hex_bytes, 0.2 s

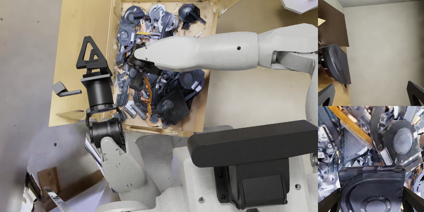R -38 1130 257, 5 99 13, -93 0 37, 74. L -162 766 211, -19 3 98, 7 -100 5, 89. Camera 1222, 0 100 9, 100 0 0

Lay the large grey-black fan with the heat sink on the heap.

70882E8DA8057FB802A3F800800800800800800031
